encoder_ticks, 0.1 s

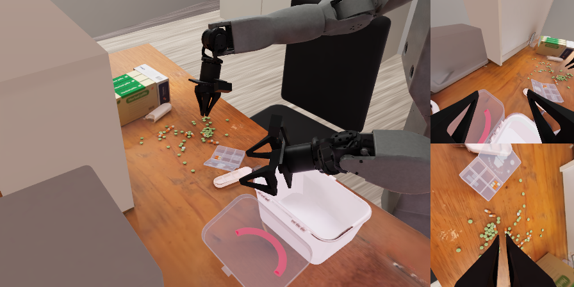R joints -35 -25 47 75 31 11 71, 631 -51 87, 4 43 -90, 78 56 30, 12. L joints -31 4 3 -125 5 27 -1, 448 257 175, 93 3 -37, 2 -100 -1, 90. Camera 349 942 778, 19 -76 -62, -97 -24 0
1645,1758,2578,2898,2397,2168,2861,12,1700,2092,2084,625,2100,2350,2038,90

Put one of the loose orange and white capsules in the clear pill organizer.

1633,1764,2590,2889,2411,2162,2876,12,1699,2094,2088,625,2103,2349,2041,89
